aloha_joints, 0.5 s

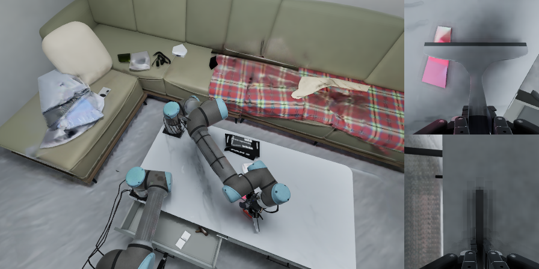R joints 14 -18 72 -56 -77 -89, 276 -573 57, 0 100 -3, 1 3 100, 11. L joints 50 -43 41 -81 -103 118, 632 -195 386, -24 -10 -97, 37 -93 0, 28. Camera 463 -425 1453, -16 46 -87, 94 33 0
[0.867, -0.748, 0.716, -1.412, -1.802, 2.068, 0.32, 0.236, -0.311, 1.252, -0.972, -1.336, -1.559, 0.13]

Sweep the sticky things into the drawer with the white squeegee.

[0.874, -0.706, 0.642, -1.342, -1.760, 2.294, 0.00, 0.236, -0.311, 1.252, -0.972, -1.336, -1.559, 0.00]
